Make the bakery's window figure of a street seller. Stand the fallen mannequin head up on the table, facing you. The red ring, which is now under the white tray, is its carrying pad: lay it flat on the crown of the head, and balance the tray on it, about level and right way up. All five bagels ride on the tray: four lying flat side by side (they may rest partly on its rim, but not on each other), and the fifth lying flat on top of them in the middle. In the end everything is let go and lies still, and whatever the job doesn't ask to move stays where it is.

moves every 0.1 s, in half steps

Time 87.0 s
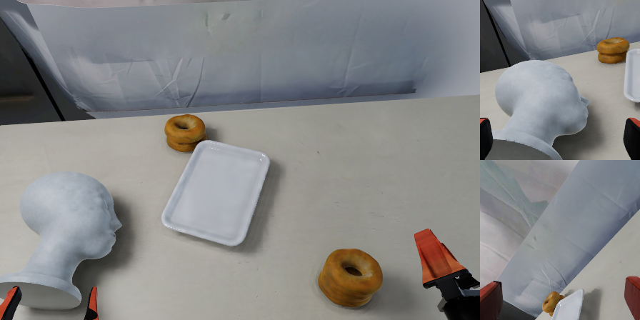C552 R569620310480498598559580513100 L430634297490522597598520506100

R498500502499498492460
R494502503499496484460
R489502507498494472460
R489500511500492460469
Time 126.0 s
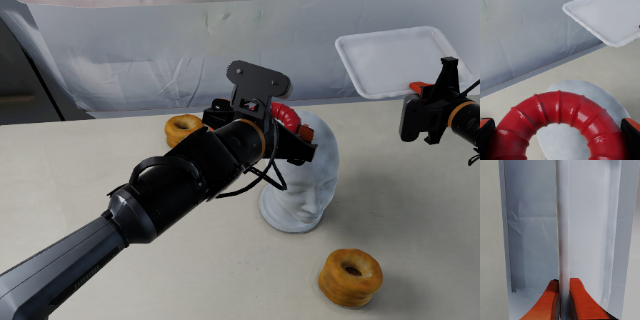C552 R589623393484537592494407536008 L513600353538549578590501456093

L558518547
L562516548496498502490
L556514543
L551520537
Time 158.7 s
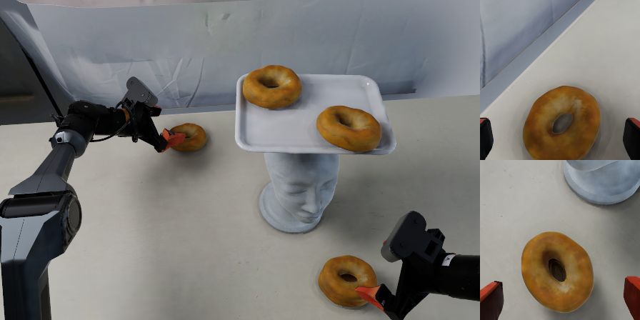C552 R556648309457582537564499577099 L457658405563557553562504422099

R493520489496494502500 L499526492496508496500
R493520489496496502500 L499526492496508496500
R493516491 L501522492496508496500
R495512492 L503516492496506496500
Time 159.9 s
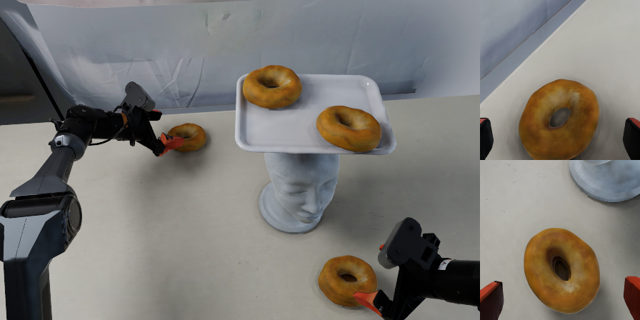C552 R556651308456582536563500578099 L457660405566556550560501420099

L500506498
hold
hold
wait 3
R492514503 L512510505
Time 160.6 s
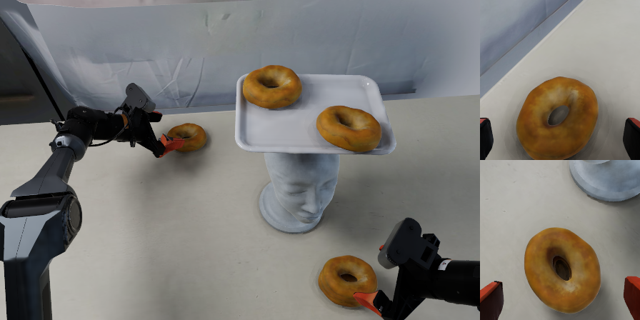C552 R555651308456582535562500578099 L457661404566557550560501420099

R485528509500496500500 L523522510
R480544516 L531534517
R484548525 L536534523502496500500
R488538523506502499500 L532522525504496500500
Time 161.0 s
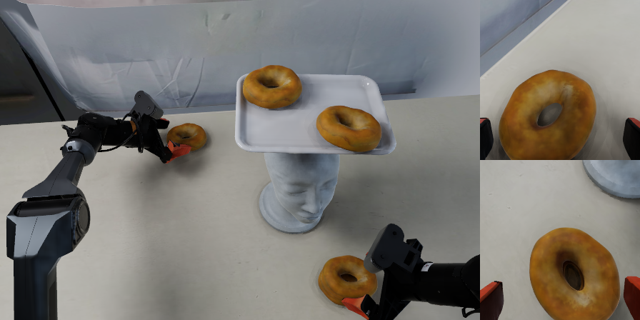C552 R552657308454583531560503580099 L460667405567557547559498419099

R492532521506502499500 L526516526506494501500
R494528520506502499500 L522512526506496501500
R494526518 L520510524506496501500
R497522516 L518508522
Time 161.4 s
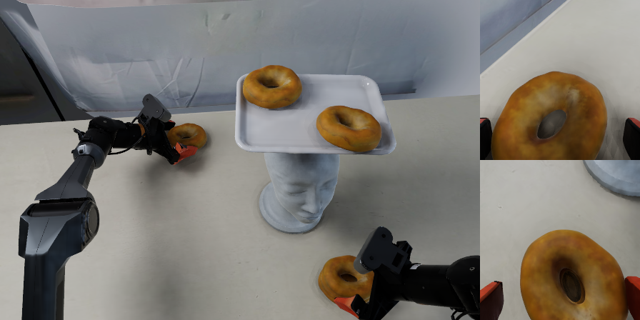C552 R550664310454583532561503579099 L463672408566557549560500420099

R499514512 L515502517
R499512510 L515500515
R501512508 L515500515
R501514508 L515502515
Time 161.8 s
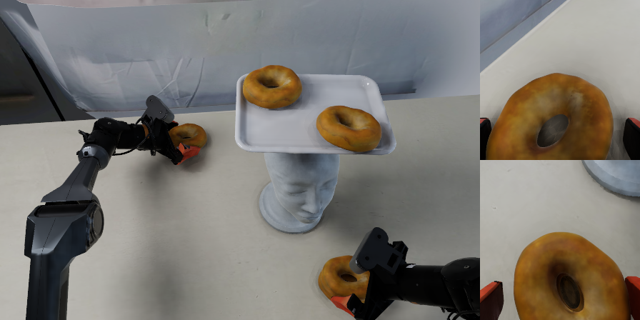C552 R549666311454583533561502579099 L465674409566556550560500420099

R501516508 L517504516
R501512508 L513502513
R501508506 L511498511
R504504504 L507494509
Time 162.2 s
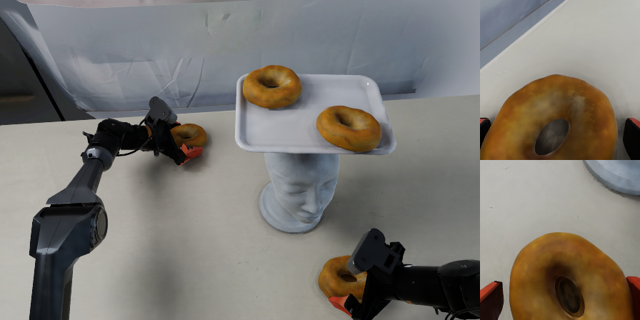C552 R549668312454582533561502579099 L466675409567556549560499420099

R504502504 L505494508
R504500502 L505492508
R506500503 L505492508
R504500502 L503494506
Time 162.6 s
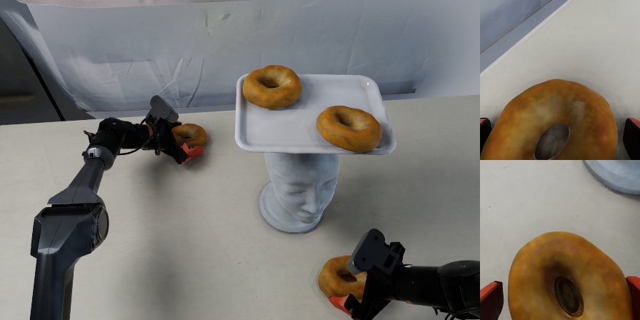C552 R549668312455583534561501579099 L467675410566556550560500420099

L502498504
hold
hold
hold
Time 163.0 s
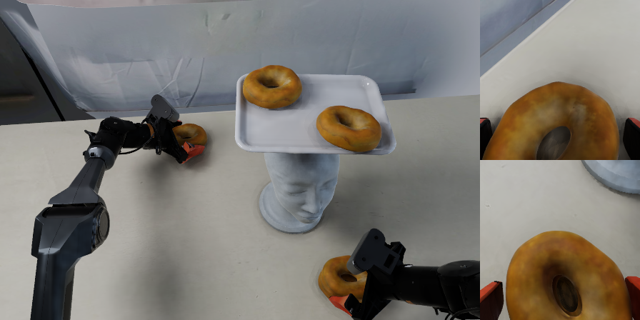C552 R549668312455583534561501579099 L467674410566556551561501420099

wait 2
R500500500500500498494 L500500500500500500494
R500500500500500498494 L500500500500500500494
R500500500500500500489 L500500500500500500489
R500498502500500500489 L500500498500500500489
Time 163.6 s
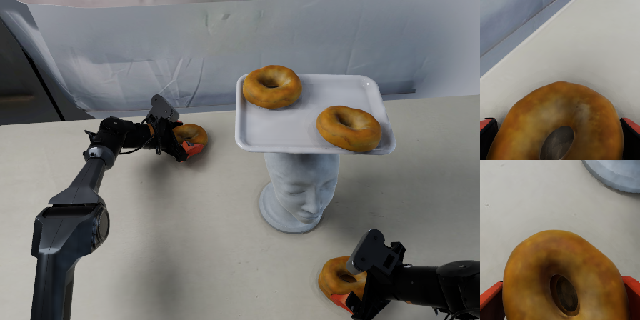C552 R549668312456583534562501579090 L467674411566556551561501421090

R500498502500500500489 L500500498500500500489
R498498500500500500489 L500500498500500500489
R500498502500500500489 L500500498498500500489
R500498502500500500489 L500500498498500500489
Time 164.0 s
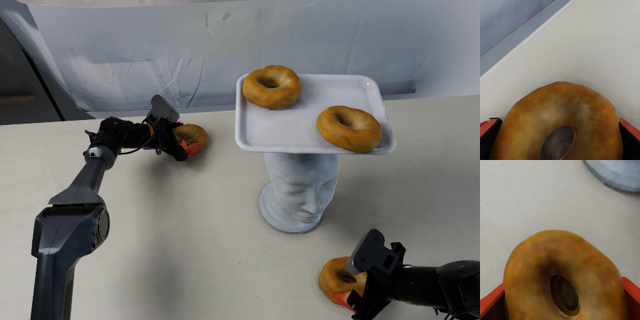C552 R549668312456583533562501579080 L467675411565556551561501421082

R500498502500500500494 L500500498498500500494
R500498502500500500494 L500500500500500500494
R498488504502500500494 L500486500500500500494
R498478504502500502504 L500472498500500500504
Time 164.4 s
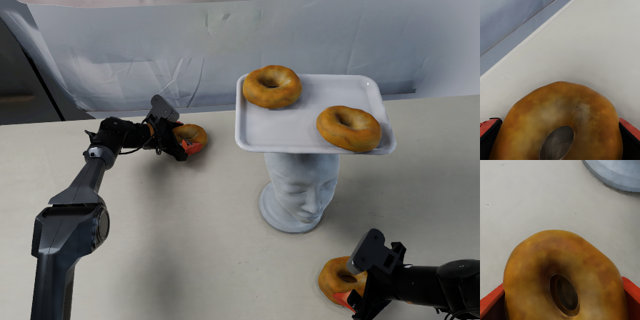C552 R550667312456583534562500579080 L467674410565556551561501421082

R501462506 L499444494498500500500
R503450508500502502500 L499418490498500500500
R522438522502506502500 L504396478494502497500
R539432534502512502500 L509386465490504497500
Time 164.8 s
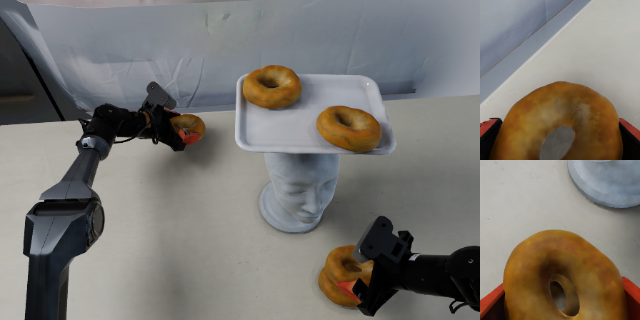C552 R550660314456582536562499578080 L466665410564557551562500422082

R560426549506518501500 L516382451488504499500
R573422557506522501500 L521384444488502501500
R579416561508526499500 L528384438490502505500
R579412561510526499500 L530386436491502507500
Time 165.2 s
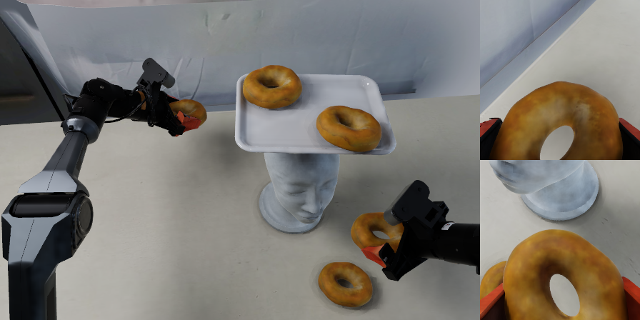C552 R563645326462580546572495569080 L469643402564561547562496422082

R573406559512528499500 L530388436495500510500
R569402556512530501500 L528388436499498510500
R563398556512532503500 L526388438503496510500
R559394557510532505500 L521388440507496511500
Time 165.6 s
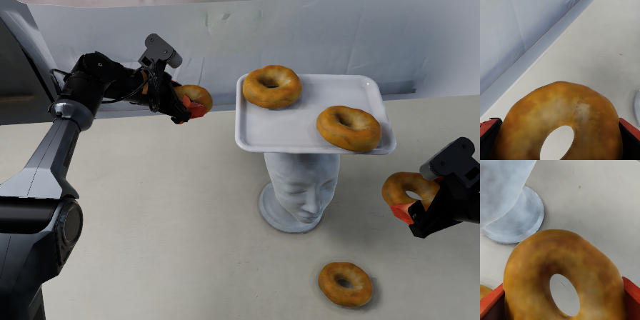C552 R573631335470577557581490557080 L473626393560564548563499423082

R549392561509532509500 L519388441509494509500
R543394564507530511500 L517388441511492507500
R528400571503528514500 L519388441514490505500
R519402576501526516500 L521388444516490503500
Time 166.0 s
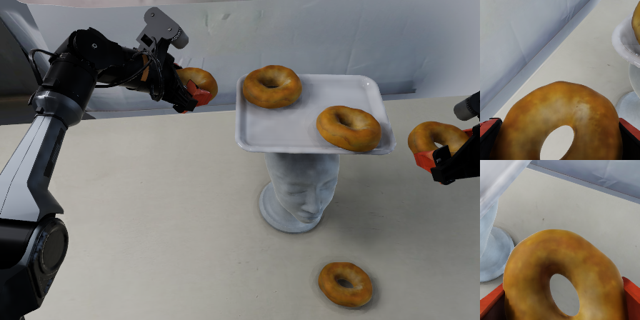C552 R580610348478571567591491540080 L478605382555564554566507425082

R497414582496522518500 L531394445516490499500
R476422586494516518500 L539402443514490497500
R457446577493510513500 L549424448510492495500
R448464566491504509500 L552444454507494493500
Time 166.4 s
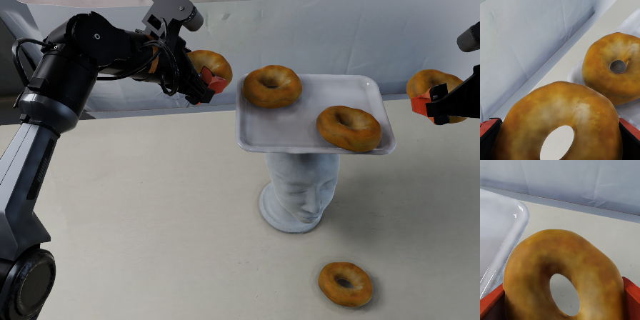C552 R576596362478570567595499532080 L485591372553560560568512428082

R445476557491500507500 L552460460505496492500
R437484549494496503500 L555474465503498492500
R428488542496494502500 L561482465501500492500
R422490539496492502500 L565486466499500490500
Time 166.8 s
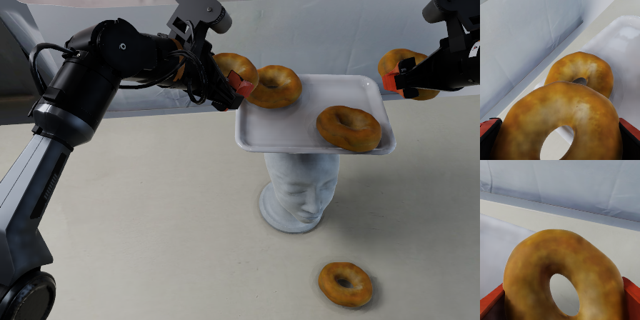C552 R565593370475572565594501535080 L496588365555559559568509427082

R449494528498494502500 L544488478501500492500
R448496521498494500500 L542494478501500494500
R442496517498492498500 L544498478499500494500
R436494516500492498500 L548498476499502494500
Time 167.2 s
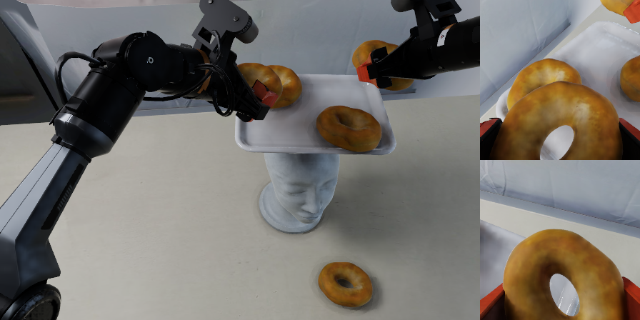C552 R555591373472573563592501540080 L504589360558559557567505426082

R442496515500492500500 L544498480499502494500
R465500511 L525494490
R473500510500496500500 L519496494
R473500508 L519498494502500496500
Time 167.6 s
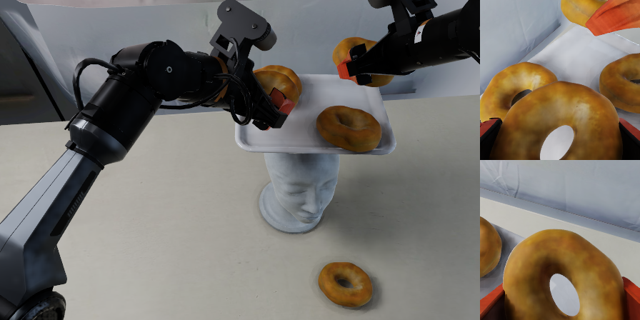C552 R548590374470573562590501543080 L509590357560559555566503425082

R473500508500496498500 L521498494
R475500506 L517494493502500496500
R479500506 L515492493
R481500506500498500500 L512494495500500496500
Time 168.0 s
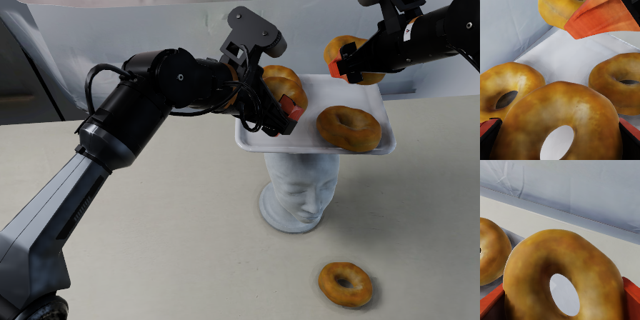C552 R545590374469573561590501544080 L513591356561559553565502424082

R479502506500496500500 L512494495
R479502506 L512494495
R486502505 L510492497
R492502505 L506492503
